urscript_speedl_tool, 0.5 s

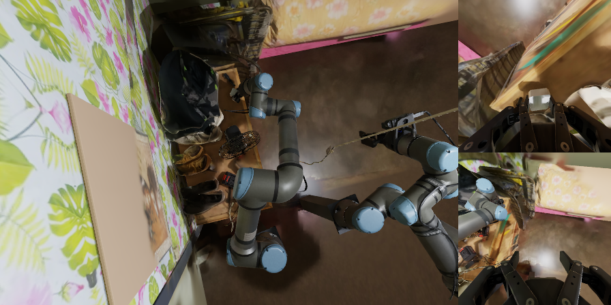R 538 989 191, -17 88 45, 94 0 35, 88. L 37 1376 459, -36 92 11, -47 -8 -88, 44. Camera 1419, 0 99 10, 100 0 0

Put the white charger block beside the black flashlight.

speedl(in_tool([0.000, 0.000, 0.000, 0.00, 0.00, 0.00]), a=5) # right
rq_move(0) # right
speedl(in_tool([0.013, -0.001, 0.030, 0.00, 0.00, -0.01]), a=5) # left
rq_move(229) # left
